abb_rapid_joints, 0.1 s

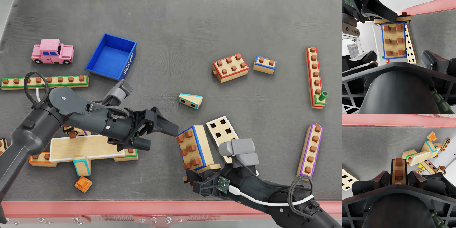R joints 30 53 -32 30 28 4, 205 -103 147, 47 58 -67, -24 81 53, 31. L joints -18 94 -75 -60 68 6, 275 -7 194, -6 -83 -55, 7 54 -84, 85. Camera -6 -4 840, 46 -5 -88, -4 -100 3
T_ROB_R: MoveAbsJ [29.5,53.4,-31.6,30.3,28.0,4.0], vmax, fine, tool0;
T_ROB_R: g_MoveTo 31.1;
T_ROB_L: MoveAbsJ [-18.0,94.4,-74.7,-59.8,67.8,5.6], vmax, fine, tool0;
T_ROB_L: g_MoveTo 85.0;

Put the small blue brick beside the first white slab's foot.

T_ROB_R: MoveAbsJ [32.5,55.5,-30.5,28.7,21.9,0.7], vmax, fine, tool0;
T_ROB_R: g_MoveTo 0.0;
T_ROB_L: MoveAbsJ [-17.7,97.5,-76.1,-63.0,69.0,7.7], vmax, fine, tool0;
T_ROB_L: g_MoveTo 85.4;
